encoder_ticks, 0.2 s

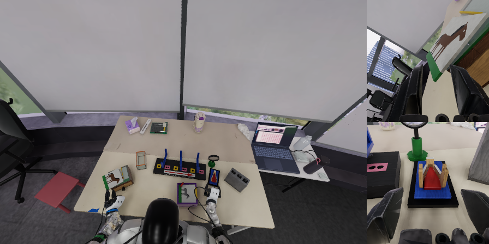R joints 10 -46 13 -12 43 -6 -27, 297 -261 39, 96 -17 -24, -18 -98 -1, 67. L joints 43 56 1 -23 -8 4 49, 184 364 96, 88 48 -3, 26 -52 -81, 31. Camera -56 -62 1019, 67 3 -74, 8 -100 3
2163,1525,2195,1908,2538,1984,1742,67,2540,2690,2059,1789,1953,2090,2608,31

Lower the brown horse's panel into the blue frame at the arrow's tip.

2163,1525,2195,1908,2538,1984,1742,68,2562,2732,2012,1935,2142,2060,2662,35
